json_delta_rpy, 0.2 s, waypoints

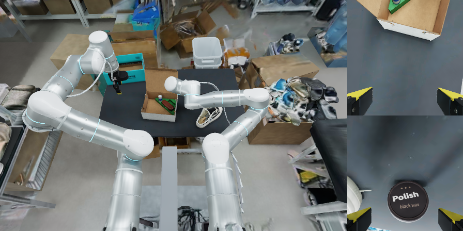R 814 -220 80, 33 -58 -74, 87 50 -1, 85. L 739 392 270, 0 0 -100, -99 -12 0, 85. Camera -117 -18 1266, 53 2 -85, 0 -100 -2

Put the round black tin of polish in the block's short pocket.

{"right": {"position": {"x": 0.0, "y": 3.6, "z": 17.5}, "rotation": {"roll": 0.5, "pitch": 0.4, "yaw": 0.8}, "grip": 1.00}, "left": {"rotation": {"roll": -0.1, "pitch": 0.0, "yaw": 0.1}, "grip": 1.00}}
